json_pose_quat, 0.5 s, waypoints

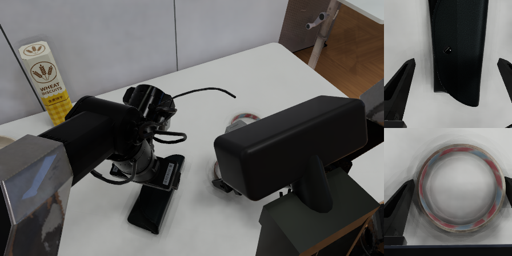R 262 -146 13, 64 12 -76, 17 -99 -1, 96. L 286 30 68, 22 -21 -95, -69 -72 0, 91. Camera -25 105 565, 60 -31 -74, -46 -89 0
{"right": {"position": [0.262, -0.146, 0.013], "rotation": [0.033, -0.934, -0.077, -0.346], "gripper": 0.096}, "left": {"position": [0.286, 0.030, 0.068], "rotation": [0.056, 0.917, -0.368, 0.143], "gripper": 0.091}}

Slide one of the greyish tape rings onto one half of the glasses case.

{"right": {"position": [0.262, -0.147, 0.012], "rotation": [0.032, -0.935, -0.078, -0.344], "gripper": 0.072}, "left": {"position": [0.283, 0.025, 0.074], "rotation": [0.059, 0.915, -0.369, 0.149], "gripper": 0.092}}
